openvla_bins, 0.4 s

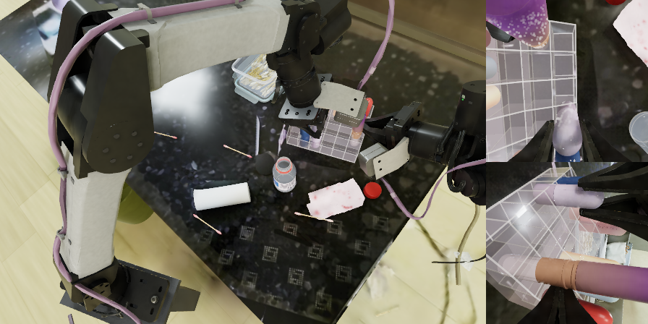R 229 -70 548, -62 -33 71, -40 -65 -65, 0. L 142 -65 554, 42 55 72, -41 83 -39, 19. Camera 554, -15 -45 -88

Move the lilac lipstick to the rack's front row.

128 128 128 127 129 128 0 128 130 132 130 129 127 17
